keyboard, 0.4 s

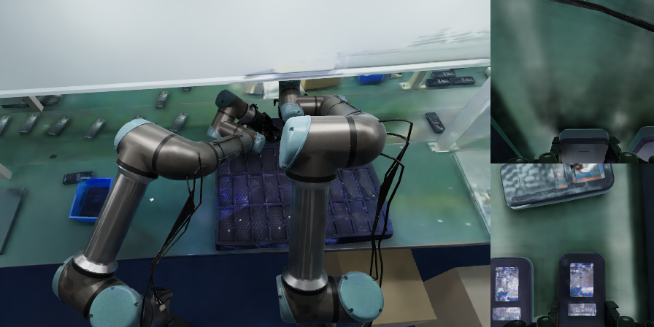R 163 1015 828, 6 100 0, 2 0 -100, 46. L 123 1020 827, 71 71 1, -2 1 100, 45. Camera 1028, -1 83 55, 100 2 0

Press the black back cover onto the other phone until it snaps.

R> f4 j2 x40 L> x40
